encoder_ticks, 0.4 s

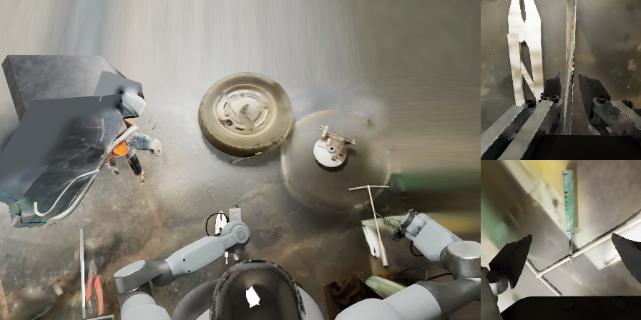R joints 2 25 -96 61 -132 10 9, 368 -635 105, 24 -19 -95, -74 60 -31, 85. L joints 34 -70 41 -81 -99 23 -65, 355 31 71, 18 0 -98, 0 -100 0, 20. Camera 70 24 1612, 37 -1 -93, -3 -100 0
2076,2328,952,2747,550,2167,2154,85,2440,1253,2518,1124,924,2309,1308,20

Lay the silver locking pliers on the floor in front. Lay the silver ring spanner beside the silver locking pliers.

2067,2354,949,2712,551,2168,2172,45,2439,1247,2524,1141,929,2306,1324,0
